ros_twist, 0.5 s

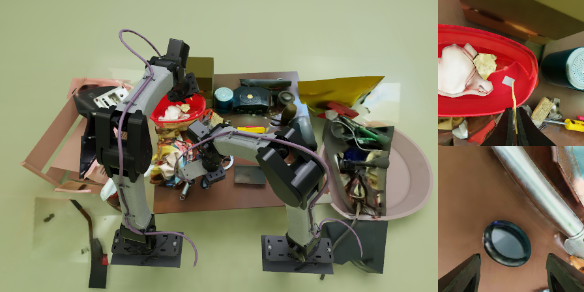R 221 61 37, -9 18 -98, 86 50 1, 52. L 476 139 165, 44 -11 -89, 26 -93 24, 2. Camera -107 9 850, 48 1 -87, 4 -100 0

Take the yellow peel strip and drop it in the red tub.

right_twist: {linear: {x: 0.001, y: 0.000, z: -0.001}, angular: {x: 0.00, y: 0.00, z: 0.00}}
right_gripper: {position: 0.052}
left_twist: {linear: {x: 0.001, y: 0.000, z: -0.001}, angular: {x: 0.00, y: 0.01, z: 0.01}}
left_gripper: {position: 0.000}
